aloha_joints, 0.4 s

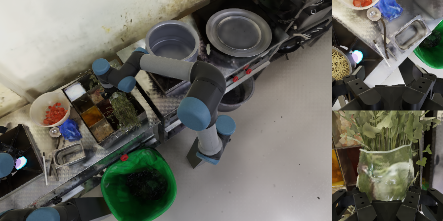R joints -148 -71 93 -112 -90 28, 440 -43 189, 0 -1 -100, 7 -100 1, 60. L joints -204 -118 117 -90 -91 17, 326 470 320, 1 -2 -100, -66 -75 1, 85. Camera -156 -51 1214, 34 -18 -92, -47 -88 0
[-3.562, -2.053, 2.034, -1.569, -1.588, 0.303, 1.00, -2.583, -1.238, 1.619, -1.951, -1.577, 0.491, 0.70]

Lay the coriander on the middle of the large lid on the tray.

[-3.562, -2.053, 2.034, -1.569, -1.588, 0.303, 1.00, -2.664, -1.252, 1.579, -1.895, -1.577, 0.410, 0.70]
